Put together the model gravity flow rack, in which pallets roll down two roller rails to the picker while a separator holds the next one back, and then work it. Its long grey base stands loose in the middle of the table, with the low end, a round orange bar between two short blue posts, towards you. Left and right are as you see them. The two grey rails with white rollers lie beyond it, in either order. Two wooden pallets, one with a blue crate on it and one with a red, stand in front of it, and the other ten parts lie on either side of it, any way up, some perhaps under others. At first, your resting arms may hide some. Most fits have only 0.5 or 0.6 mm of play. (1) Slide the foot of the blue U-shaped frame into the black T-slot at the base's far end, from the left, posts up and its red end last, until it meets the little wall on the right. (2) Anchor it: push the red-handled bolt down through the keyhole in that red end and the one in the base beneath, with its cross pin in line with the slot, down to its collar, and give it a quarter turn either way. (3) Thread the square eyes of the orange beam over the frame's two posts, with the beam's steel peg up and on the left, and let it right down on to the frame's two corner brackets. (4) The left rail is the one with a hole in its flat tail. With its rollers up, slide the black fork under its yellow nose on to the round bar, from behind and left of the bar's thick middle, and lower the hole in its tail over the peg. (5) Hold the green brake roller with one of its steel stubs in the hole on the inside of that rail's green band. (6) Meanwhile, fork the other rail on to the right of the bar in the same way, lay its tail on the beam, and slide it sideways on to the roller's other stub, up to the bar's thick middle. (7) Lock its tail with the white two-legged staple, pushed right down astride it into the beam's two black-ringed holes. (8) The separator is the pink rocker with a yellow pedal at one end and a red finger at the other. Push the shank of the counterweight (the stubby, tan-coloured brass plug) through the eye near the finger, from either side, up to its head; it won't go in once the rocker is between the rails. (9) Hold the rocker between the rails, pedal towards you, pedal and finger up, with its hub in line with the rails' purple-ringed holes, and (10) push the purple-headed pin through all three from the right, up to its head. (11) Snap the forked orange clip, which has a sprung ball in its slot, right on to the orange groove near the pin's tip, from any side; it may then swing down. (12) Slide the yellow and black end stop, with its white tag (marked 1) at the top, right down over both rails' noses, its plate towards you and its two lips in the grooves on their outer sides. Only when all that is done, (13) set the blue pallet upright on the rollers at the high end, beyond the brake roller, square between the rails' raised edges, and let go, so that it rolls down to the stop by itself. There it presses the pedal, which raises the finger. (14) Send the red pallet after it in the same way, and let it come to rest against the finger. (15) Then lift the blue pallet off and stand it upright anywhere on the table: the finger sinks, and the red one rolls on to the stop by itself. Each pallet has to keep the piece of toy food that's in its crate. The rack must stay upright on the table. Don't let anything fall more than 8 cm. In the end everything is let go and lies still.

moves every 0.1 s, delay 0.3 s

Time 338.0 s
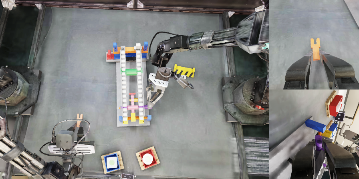C573 R511679285479558421502420440012 L446685271500549587600499501012

L500496500
L500497500
hold
hold
hold
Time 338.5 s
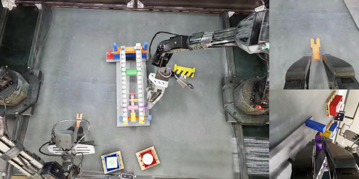C573 R511679285479558421502420440012 L446684271500550587600499501012

hold
L501499500499503504490
L502498501498505508490
L504498501495507512490
L506497502494509515490
L506497503493510517490
L506497503493510517490
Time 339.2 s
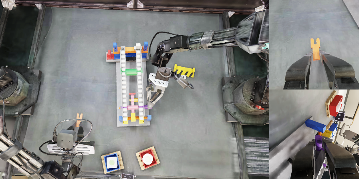C573 R511679285479558421502420440012 L446683271501551586600506496012

L506498502493510517490
L506497502493511516490
L506497502493511516490
L506497501493512516490
L506497501493512515490
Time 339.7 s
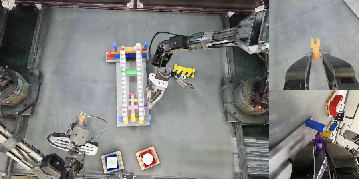C573 R511679285479558421502420440012 L449681272500558581592533477012

L507497501493513515490
L507497501492513515490
L507497502492513514490
L507497502493513514490
L506498501493514513490
